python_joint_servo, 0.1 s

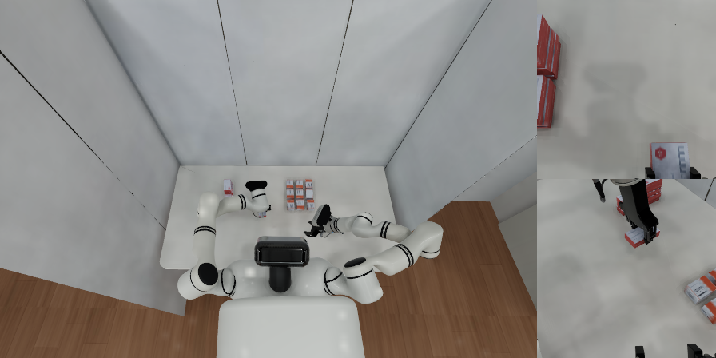R joints 29 55 -142 -118 -107 -33 173, 290 -149 158, 26 48 -84, 88 -47 0, 49. L joints -77 -97 154 68 113 63 -259, 413 73 89, 26 1 -96, 7 -100 0, 36. Camera -159 16 1396, 50 2 -87, -1 -100 -2
right.servo_j([0.514, 0.959, -2.479, -2.057, -1.875, -0.581, 3.023])
right.gripper.move(0.049)
left.servo_j([-1.344, -1.697, 2.683, 1.179, 1.970, 1.106, -4.516])
left.gripper.move(0.036)

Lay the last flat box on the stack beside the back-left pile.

right.gripper.move(0.050)
left.servo_j([-1.284, -1.621, 2.681, 1.181, 1.944, 1.074, -4.427])
left.gripper.move(0.021)
